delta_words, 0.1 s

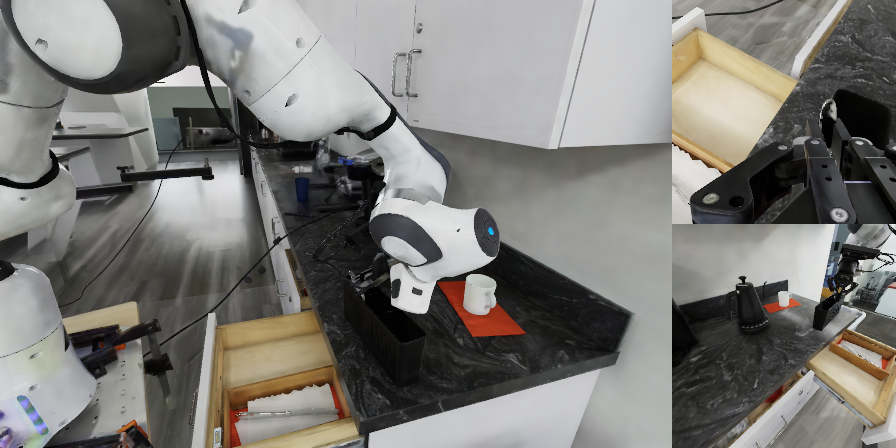R 47 381 627, -47 62 63, 71 -15 69, 12. Camera 724, 0 36 93, 100 -1 0

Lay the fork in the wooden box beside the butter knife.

R left 5 up 8 tipright 1 close 12
